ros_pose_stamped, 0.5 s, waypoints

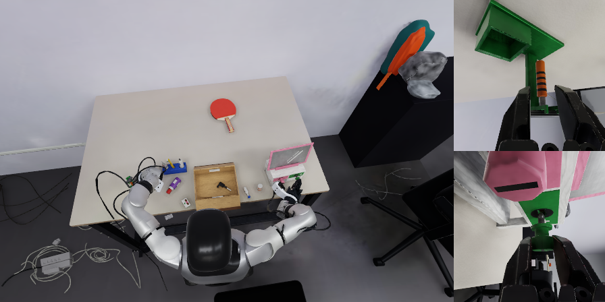R 308 -376 66, 83 -54 -13, 3 -20 98, 20. L 344 346 74, 20 62 -76, -95 31 1, 23. Camera -134 -40 1051, 54 -2 -84, -5 -100 -1
right_pose: {position: {x: 0.3077, y: -0.3755, z: 0.0663}, orientation: {x: 0.688, y: 0.306, z: 0.356, w: 0.553}}
right_gripper: {position: 0.0203}
left_pose: {position: {x: 0.3440, y: 0.3464, z: 0.0739}, orientation: {x: -0.549, y: 0.761, z: 0.205, w: 0.279}}
left_gripper: {position: 0.0232}

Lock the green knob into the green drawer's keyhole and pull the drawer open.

right_pose: {position: {x: 0.3133, y: -0.3749, z: 0.0672}, orientation: {x: 0.687, y: 0.306, z: 0.356, w: 0.555}}
right_gripper: {position: 0.0000}
left_pose: {position: {x: 0.3439, y: 0.3461, z: 0.0739}, orientation: {x: -0.548, y: 0.761, z: 0.206, w: 0.278}}
left_gripper: {position: 0.0242}
